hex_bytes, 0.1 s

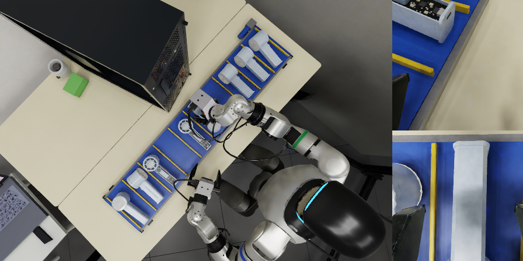R 19 775 116, -41 89 20, 62 11 77, 58. L 44 799 -103, 25 49 84, 96 1 -29, 82. Camera 867, 0 100 6, 100 0 0

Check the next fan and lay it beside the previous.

7F57EB80880080080049A800800800800800800000
